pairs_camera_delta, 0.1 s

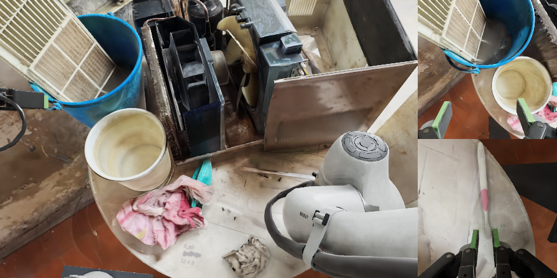R 274 203 749, 8 56 82, 11 81 -57, 23. L -344 -70 542, 9 -8 99, 100 5 -9, 91. Camera 844, -6 -42 -91

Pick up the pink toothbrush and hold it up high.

R: position x=+0 y=+0 z=+0
